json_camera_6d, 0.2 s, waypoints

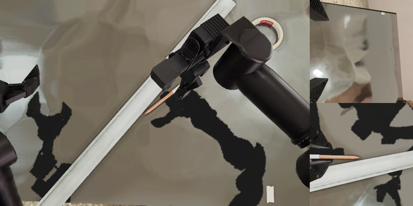R 44 -31 1020, -27 45 85, -65 -73 18, 26. L -329 -104 934, 22 -63 75, 96 26 -6, 103. Camera 1039, 0 -24 -97
{"right": {"position": [0.044, -0.031, 1.020], "rotation": [-0.707, 0.512, -0.488, -0.655, -0.734, 0.179], "gripper": 0.026}, "left": {"position": [-0.329, -0.104, 0.934], "rotation": [0.157, -0.734, -0.660, 0.963, 0.263, -0.063], "gripper": 0.103}}

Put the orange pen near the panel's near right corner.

{"right": {"position": [0.046, -0.033, 1.019], "rotation": [-0.710, 0.512, -0.484, -0.653, -0.736, 0.180], "gripper": 0.024}, "left": {"position": [-0.329, -0.104, 0.934], "rotation": [0.157, -0.734, -0.660, 0.963, 0.263, -0.063], "gripper": 0.103}}
